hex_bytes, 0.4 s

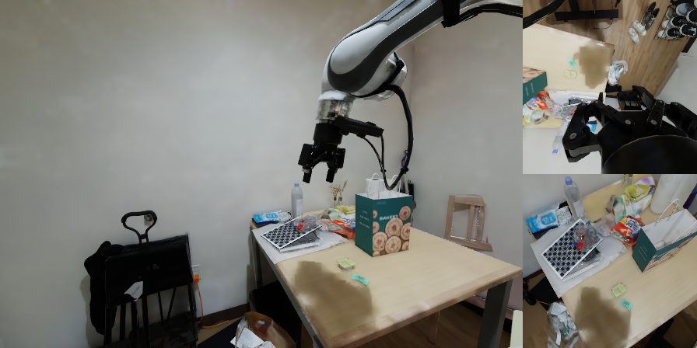R 159 108 514, -18 98 8, -86 -12 -49, 88. Camera 520, -1 15 99, 100 4 0

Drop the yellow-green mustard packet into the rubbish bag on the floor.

7A9646993857806A5F000
